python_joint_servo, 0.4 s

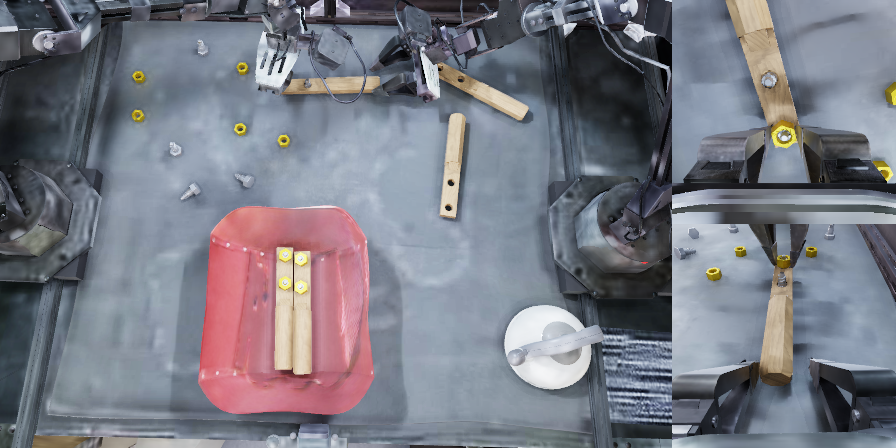R joints -58 29 26 92 49 -138, 289 -87 22, -9 84 -53, 100 10 -1, 40. L joints 36 31 -4 -2 61 47, 272 80 32, 0 -3 -100, -98 21 0, 18. Camera -246 -27 831, 30 1 -95, 3 -100 0
right.servo_j([-1.014, 0.506, 0.462, 1.601, 0.863, -2.406])
right.gripper.move(0.040)
left.servo_j([0.620, 0.541, -0.075, -0.032, 1.071, 0.826])
left.gripper.move(0.018)

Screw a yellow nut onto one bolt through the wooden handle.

right.gripper.move(0.039)
left.servo_j([0.620, 0.551, -0.069, -0.044, 1.076, 1.431])
left.gripper.move(0.000)
